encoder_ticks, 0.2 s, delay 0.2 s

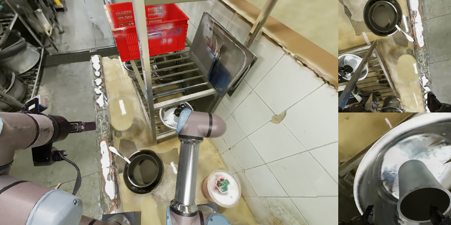R joints 78 -22 88 -185 -92 7, 783 -256 333, 48 -14 -87, 31 95 2, 87. L joints 72 -126 111 -103 -82 -15, 377 276 972, 49 -2 -87, 1 100 -1, 88. Camera 133 -9 1432, 53 -8 -85, -8 -100 4
2934,1801,3045,-61,1004,2122,87,2863,614,3316,875,1116,1874,88

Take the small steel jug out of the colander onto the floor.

2934,1819,3022,-57,1001,2117,48,2863,614,3316,875,1116,1874,88
